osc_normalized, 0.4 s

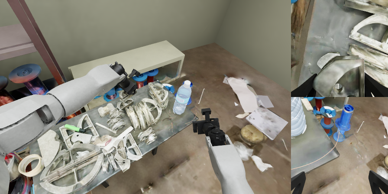R 593 -292 68, 79 -10 -60, 2 -98 19, 89. L 766 134 146, 28 -25 -93, -70 -71 -2, 59. Base. Camera 156 60 794, 65 -2 -76, -1 -100 2

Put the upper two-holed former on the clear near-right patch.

[0.000, 0.000, 0.000, 0.000, 0.000, 0.000, -0.98, -0.304, -0.333, -0.107, -0.024, 0.072, -0.021, 0.60, 0.000, 0.000, 0.000]
